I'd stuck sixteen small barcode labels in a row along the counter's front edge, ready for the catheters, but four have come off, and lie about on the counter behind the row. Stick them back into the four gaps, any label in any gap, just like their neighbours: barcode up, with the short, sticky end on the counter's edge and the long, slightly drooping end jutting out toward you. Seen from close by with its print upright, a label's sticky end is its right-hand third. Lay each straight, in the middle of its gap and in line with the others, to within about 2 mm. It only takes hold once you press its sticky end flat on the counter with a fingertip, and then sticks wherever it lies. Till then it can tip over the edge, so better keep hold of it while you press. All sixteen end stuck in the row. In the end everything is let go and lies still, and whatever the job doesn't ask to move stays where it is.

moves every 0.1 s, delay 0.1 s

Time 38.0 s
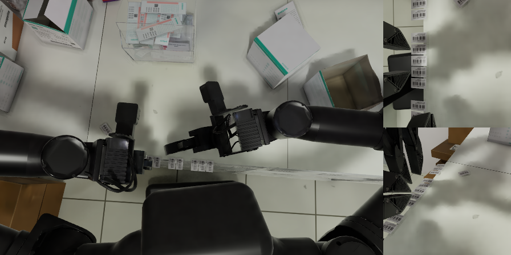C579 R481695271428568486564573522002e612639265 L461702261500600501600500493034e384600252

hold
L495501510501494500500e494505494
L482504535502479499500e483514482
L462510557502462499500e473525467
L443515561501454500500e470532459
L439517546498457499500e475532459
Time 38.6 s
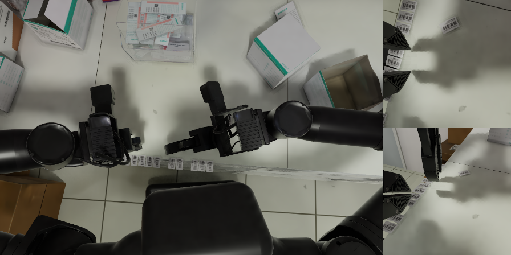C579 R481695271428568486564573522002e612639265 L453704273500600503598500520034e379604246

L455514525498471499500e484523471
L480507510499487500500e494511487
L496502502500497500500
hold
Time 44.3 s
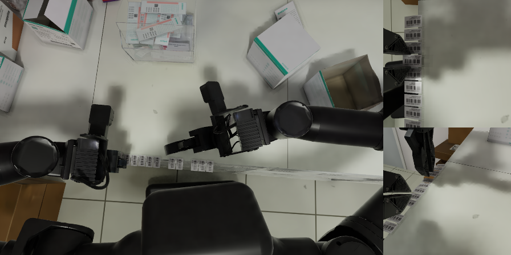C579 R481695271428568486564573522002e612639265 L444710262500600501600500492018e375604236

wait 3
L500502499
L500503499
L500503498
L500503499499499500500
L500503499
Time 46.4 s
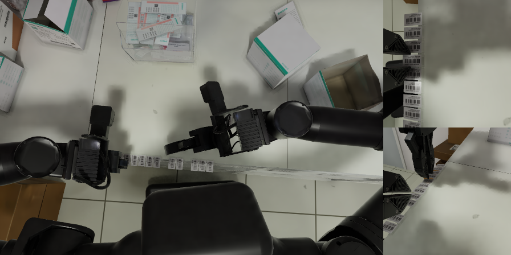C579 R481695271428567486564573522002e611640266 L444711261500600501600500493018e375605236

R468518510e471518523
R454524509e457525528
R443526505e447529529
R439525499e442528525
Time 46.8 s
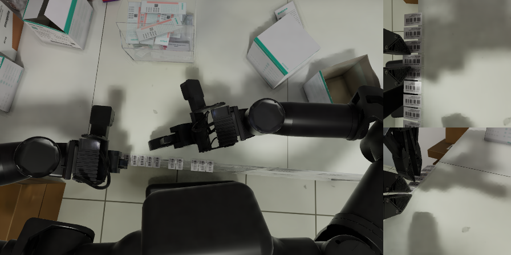C579 R466701275427567487564573522002e599646273 L444711261500600501600500493018e375605236

R441521494e444525518
R451516492e452520511
R468509494e469513505
R487505498e486506502
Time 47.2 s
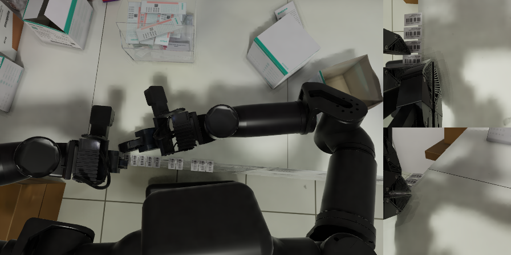C579 R445708273427567486564574522002e579655279 L444711261500600501600500493018e375605236

R498503500
R500502501
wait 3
R500502500
R500503500
R499503500
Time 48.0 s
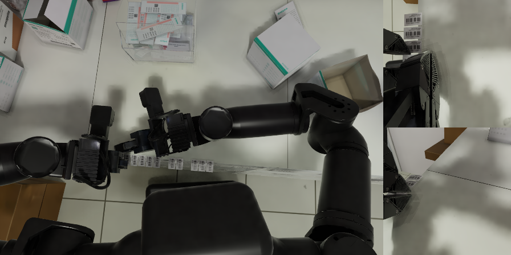C579 R443709272427567486564574522002e577656280 L444711261500600501600500493018e375605236

R499502500
R500502499
R500502499
R501502500
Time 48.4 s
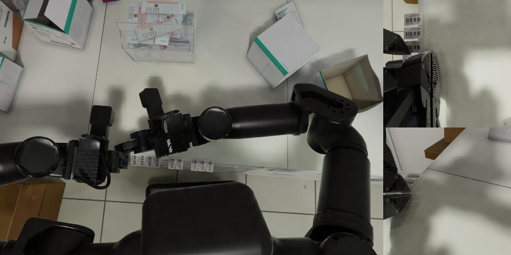C579 R443710272428568486564573522002e576656279 L444711261500600501600500493018e375605236

R501502500
R501503500
R501503500
R501503500
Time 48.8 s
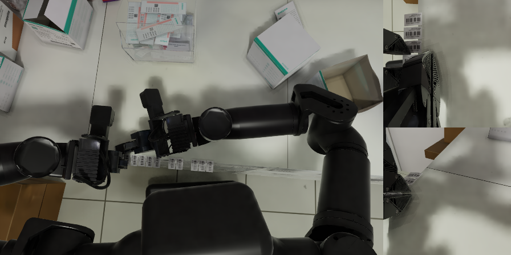C579 R443710272428567486564573522002e576656279 L444711261500600501600500493018e375605236

R502504500
R502504500
R502505499
R503505499
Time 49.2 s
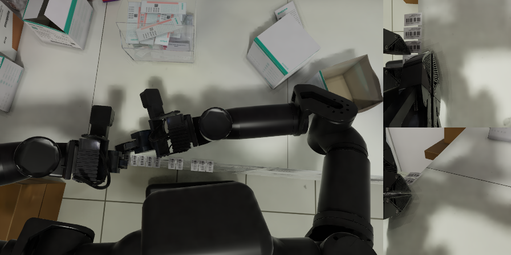C579 R443710272427567486564574522002e577657279 L444711262500600501600500493018e375605236

R503506499
R503506499
R503507499
R504507499
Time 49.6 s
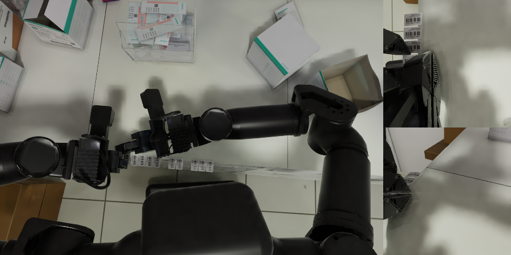C579 R443711272427567486563574522002e577657279 L444711262500600501600500493018e375605236

R500500500500500500500
hold
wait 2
R515487502
R530473504
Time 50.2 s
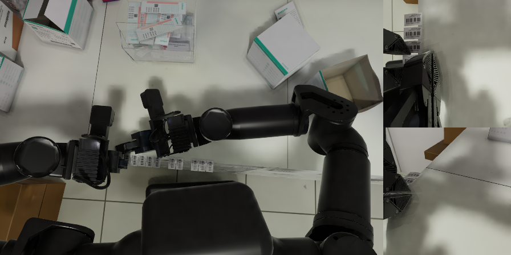C579 R443711272427566486563574522002e577657279 L444711261500600501600500493018e375605236

R521477506
R506489504
R500497499
R500498499
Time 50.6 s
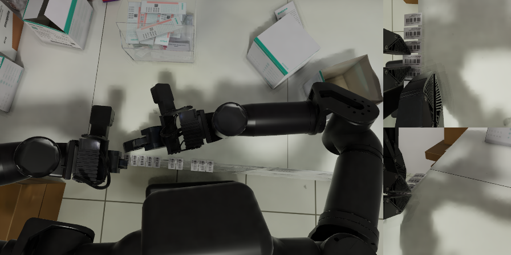C579 R450705274427567486564574522002e584653278 L444711261500600501600500493018e375605236

R500498499
R500498499
R500498500
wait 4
L500501500500500500509
L500500500500500500509
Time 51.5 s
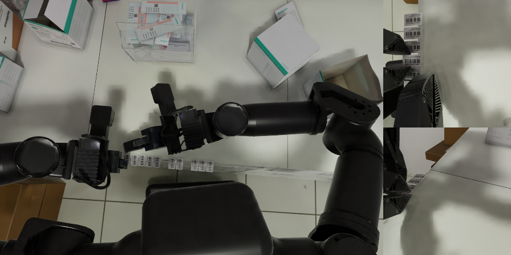C579 R450704274427567486564574522002e584653278 L444712261500600501600500493019e375605236

R500499500 L500499500500500500507
R500498500
R504493500 L500493500
R508488499 L500487500
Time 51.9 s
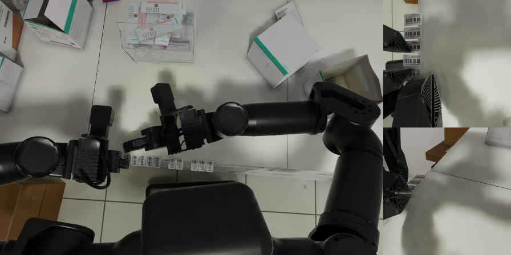C579 R450703273427567486563574522002e585652278 L444711261500600500600500493026e375605236

R516475499500500500532 L498475501501500500480
R521465498500500500532 L496465502501500500480e490508472
R523460500501500500523 L497459506502499499486e491508472
R523460500502500500508 L498459507
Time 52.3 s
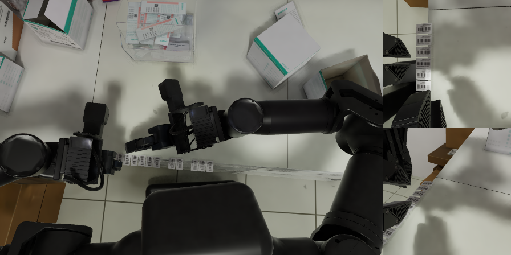C579 R456695273427567485563574521026e591648278 L443702260499600499600501493009e373606230

R514476502 L498475508503500499500
R504492502 L500491508e500495496
L500499502e501493501
L498500501
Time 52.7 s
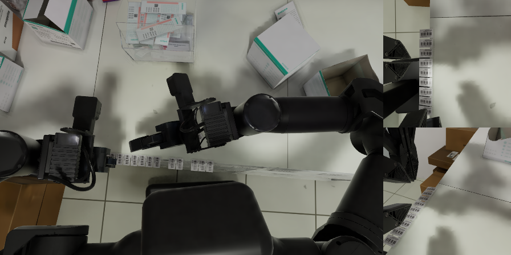C579 R462684273427567487563574522034e596643277 L442692262501600501600499493003e371607224

hold
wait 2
R506509497500498495500e498496503
R523529493503493482500e493483511
R547550495507489468500e486467519
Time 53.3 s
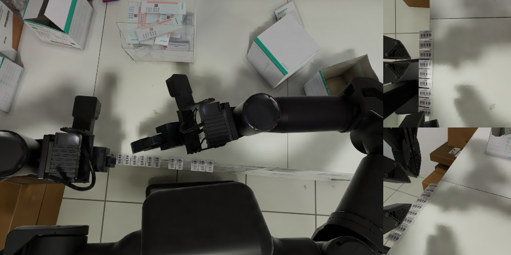C579 R464688271432572485568569525034e595641278 L442692262500600501600500493003e372606224

R571555506511487458500e482454521
R588545520514487455500e481449519
R584525530514490461500e483453513
R558510526510494474500e489467507
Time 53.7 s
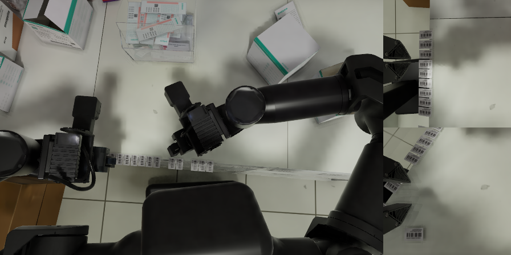C579 R490707273478597490586524545034e589627284 L442692262500600501600500493003e372606224

R524502514505498489500e495485503
R505501505
hold
hold
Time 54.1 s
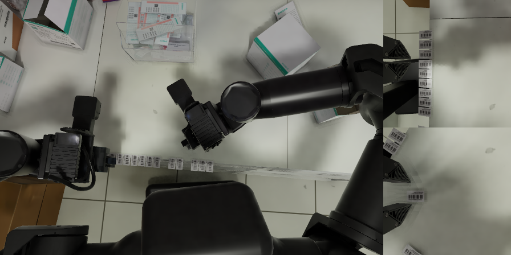C579 R504709280501600499586500550034e586619286 L442692262500600501600500493003e372606224

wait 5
R501501500
R501502500
R501502501
R501502500
R501503500499501501500
R501503500
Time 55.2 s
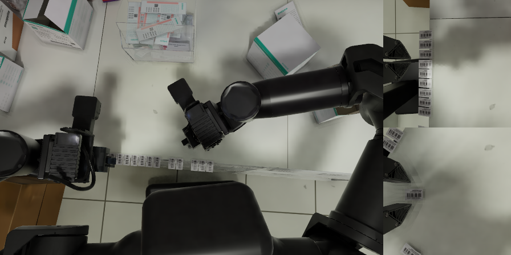C579 R505710281501600499587500550034e586619286 L442692262500600501600500493003e372606224

R501503501e499495501
R500503500e498494501
R501502501
R501502501500501500500
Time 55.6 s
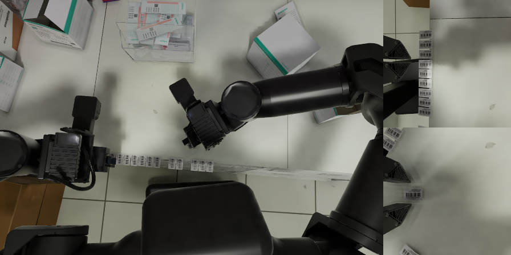C579 R505711281500600498587501549034e586618286 L442692262500600501600500493003e372606224

R501502501
R501502501
hold
R500501500
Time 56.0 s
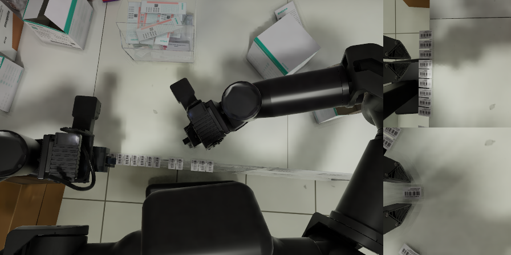C579 R505712281500600499587500549034e586618286 L442692262500600501600500493003e372606224

R500502500
R500502500
R500502499
R500502500
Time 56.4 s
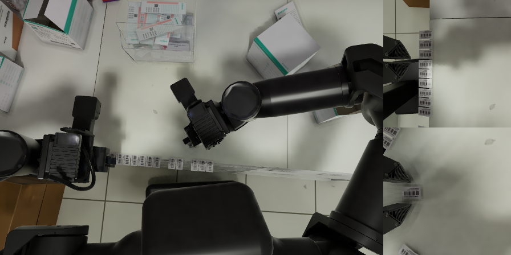C579 R505712281500600499587501549034e586619286 L442692262500600501600500493003e372606224

R500502500
R500502500
R500502499
R500503499
R500500500
hold
R500499500
R500498500
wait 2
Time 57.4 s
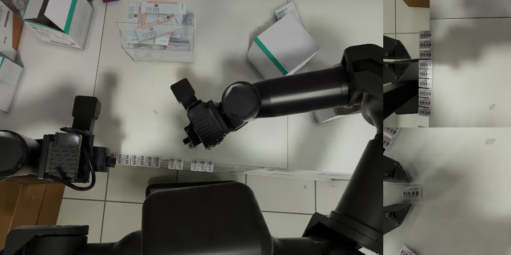C579 R505713281500600498587501548034e586619286 L442692262500600501600500493003e372606224

hold
R500499500
R500500500
R500500500500500500481
R500500500500500500481
R500500500500500500485
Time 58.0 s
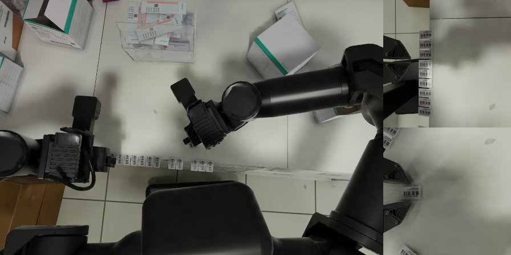C579 R505713281500600499587501548025e586619286 L442692262500600501600500493003e372606224

R500501499500500500494
hold
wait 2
R500483500500500500506
R500465500
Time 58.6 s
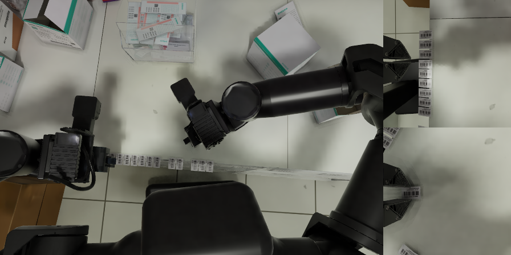C579 R506712281500600498588501548019e586618286 L442692262500600501600500493003e372606224

R499472504
R499489504
hold
hold
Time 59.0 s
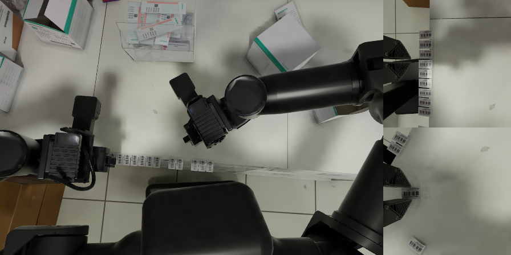C579 R505704281500600498588501548018e587614285 L442692262500600501600500493003e372606224

hold
R499500500e499500500
R494501499500502500500e496502502
R488504498501504500500e491505504
R483506496501506500500e487507506
R479508493501508501500e483509507
R476508491501509501500e480512508
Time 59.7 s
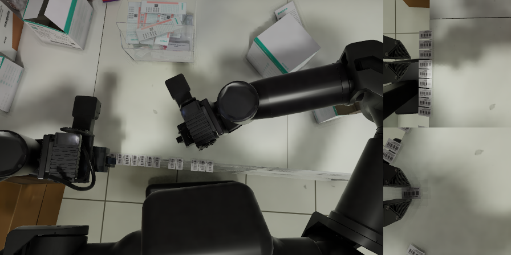C579 R500705281500600500591500541018e583616287 L442692262500600501600500493003e372606224

R475508488501510500500e477514508
R473508486501511500500e474515508
R474508483500511501500e473516507
R475507480500511501500e473516506
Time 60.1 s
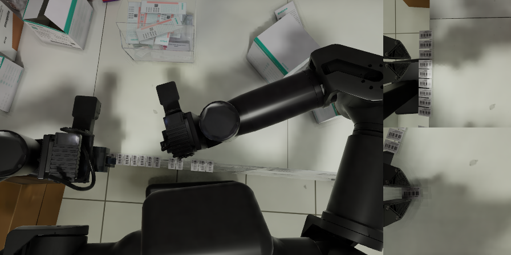C579 R490708277499600502597500525018e574621289 L442692262500600501600500493003e372606224

R478505479499512500500e472517504
R480504476498512500500e472517503
R482503476498511500500e474516502
R485502477498510500500e476514500
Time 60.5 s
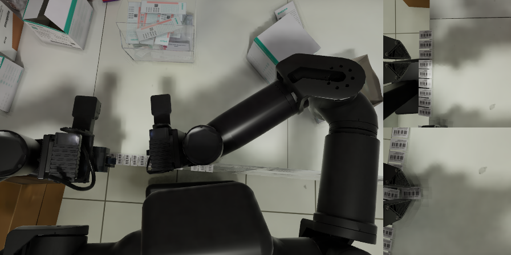C579 R482710269500600502600500507018e563627291 L442692262500600501600500493003e372606224

R488501479498509500500e480512500
R491501482498507500500e484510499
R493501486498505501500e488508499
R496500491e493505499
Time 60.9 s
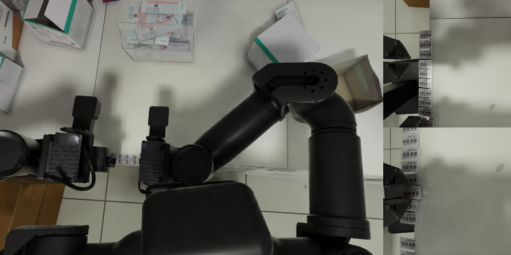C579 R479711262500600499600500494018e556631290 L442692262500600501600500493003e372606224

R498500495e496503500
R499500498
hold
hold
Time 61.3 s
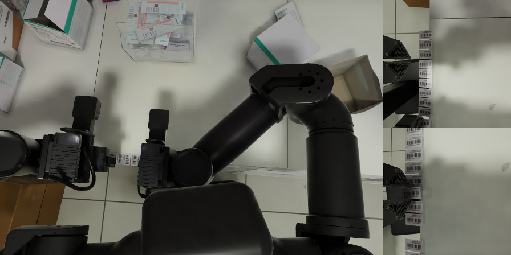C579 R478711261499600499600500493018e555632290 L442692262500600501600500493003e372606224

hold
R499501500
R500502500
R500503500500501500500
R501503501
R501503500
R501503501e500507499
R501504501500501500500e500507499
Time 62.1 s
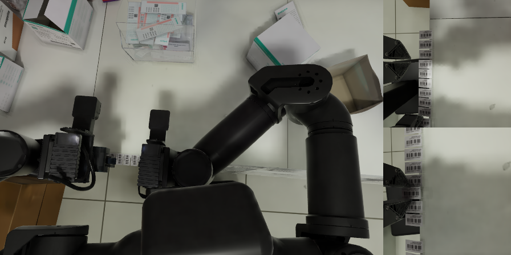C579 R478711261499600499600501493018e555633290 L442692262500600501600500493003e372606224

R501504500
R501504501
R500503501
R500502501
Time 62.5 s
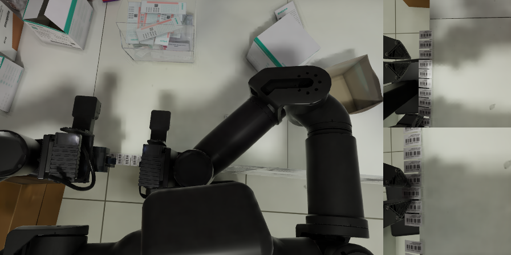C579 R478712260499600498600501492018e555635290 L442692262500600501600500493003e372606224

R500501502
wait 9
L502501503500500498500e499503499
L509503513501499491500e496516495
L518507523503499483500e494534490
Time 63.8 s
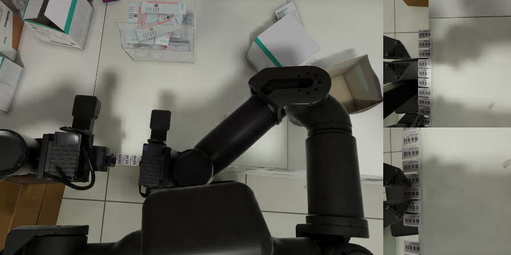C579 R478713261499600499600501492019e555635290 L443693263503600501600497493003e371609223

L526510530503500476500e494551489
L534513530502502472500e499563495
L541516525500506470500e506570503
L549519513497511470500e514571514
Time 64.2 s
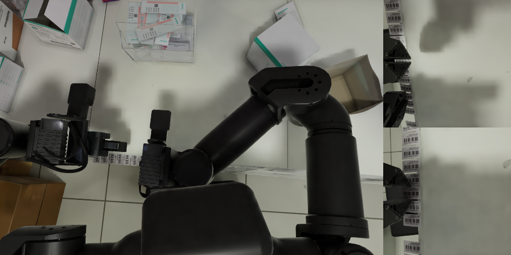C579 R478713261499600499600501492019e555635290 L453698273536593504593465489003e371628221

L554519503495514473500e522566524
L554517492494517477500e528557530
L548513485494518482500e529545531
L537509485495516488500e526531528
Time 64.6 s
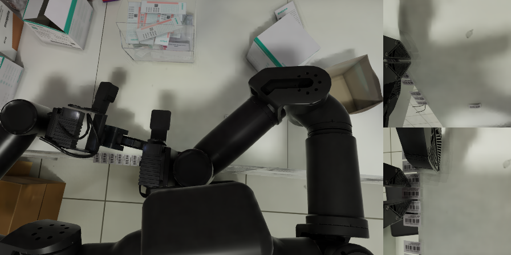C579 R478713261499600499600501492019e555635290 L470706273563577490573436476003e377650228

L524505490497510493500e517518519
L511501497499504497500e508507508
L503500500
hold
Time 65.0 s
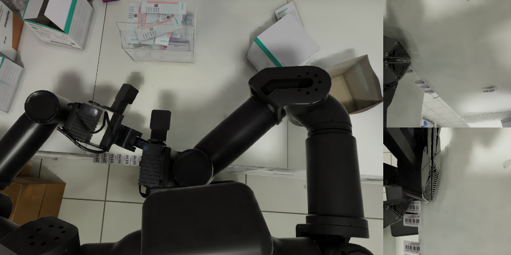C579 R478713261499600499600501492019e555635290 L481709269569568476561427469003e384659236

hold
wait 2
L500502499
L500502499
L500502499
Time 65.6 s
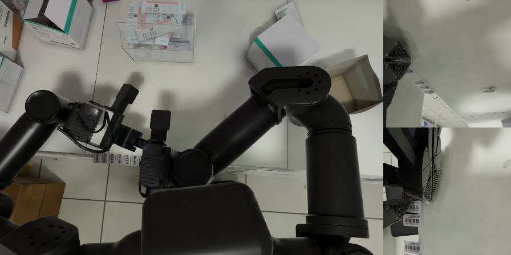C579 R478713261499600499600501492019e555635290 L481709269569568476561427468003e384659236

hold
L499501500e496493501
L499502500e495492501
L498502500
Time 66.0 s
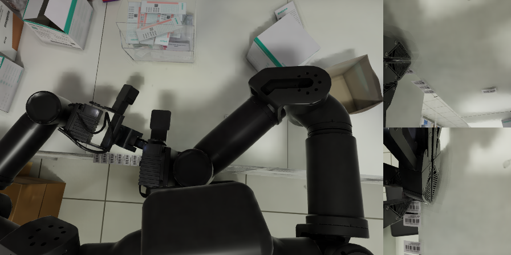C579 R478713261499600499600501492019e555635290 L481710269570568476560427469003e384658236

L499502500
L498503500
L498503500
L498504500
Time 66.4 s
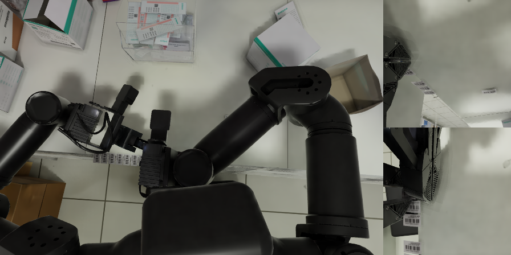C579 R478713261499600499600501492019e555635290 L481710269570568476560427469003e383657236

L498505500e497494501
L497505500e496493501
L496505500
L496506500
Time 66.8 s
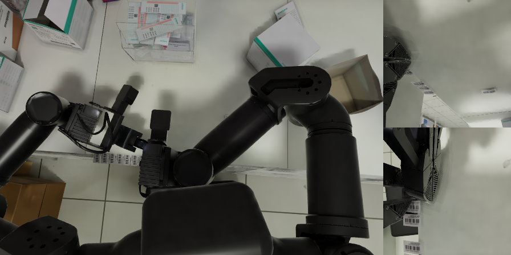C579 R478713261499600499600501492019e555635290 L481711269570567476560426469002e383656237

L496507500
L500500500500500500500
hold
hold
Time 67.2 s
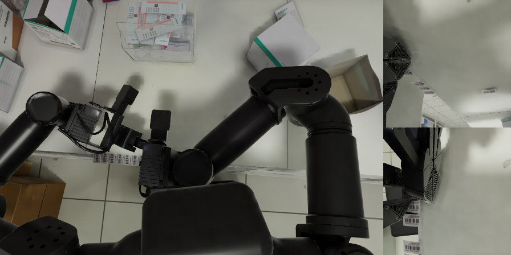C579 R478713261499600499600501492019e555635290 L481711269570567476559426469002e382656237

hold
L486487506
L472473512
L478480514
L492493509
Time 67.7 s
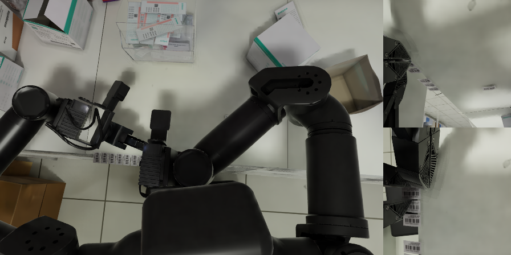C579 R478713261499600499600501492019e555635290 L475705271570567475560426469002e380652237

hold
hold
L507504498e501503500
L519513492500500501500e505509501
L524515487e506511502
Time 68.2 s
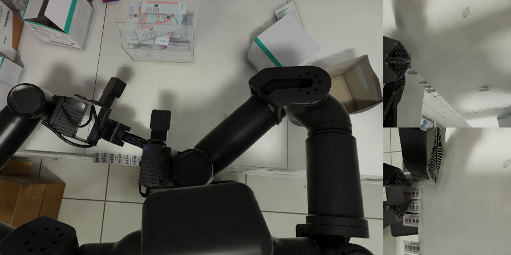C579 R478713261499600499600501492019e555635290 L475706272570568477561427469002e380651237

L515508489e504507500
L505502496
hold
hold
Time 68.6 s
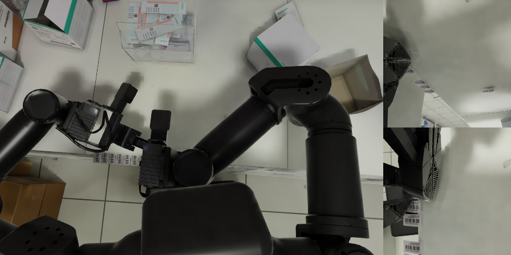C579 R478713261499600499600501492019e555635290 L480709269569568476561427469002e382654238

hold
hold
hold
R500501500
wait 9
L500501499
L500502499
L500502499
L500501499
L500501499
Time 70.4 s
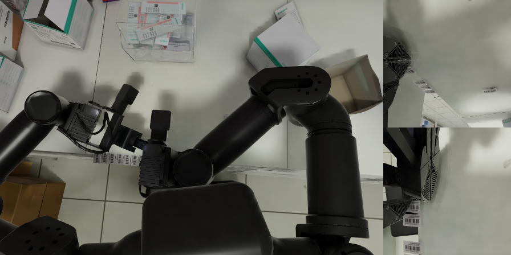C579 R478713261499600499600501492019e555635290 L480709268569568475561427469002e382654237

L500501500
L499502500
L499502501e497494500
L499502501e497494501
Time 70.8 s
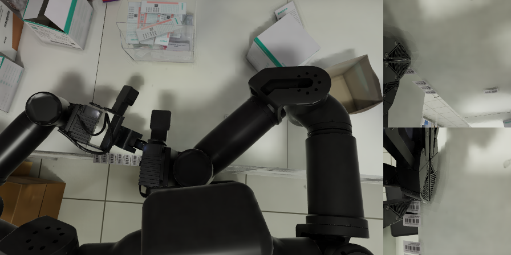C579 R478713261499600499600501492019e555635290 L481710268570567475560426469002e382654237

L497502501
L497502501
L498503501
L497503501
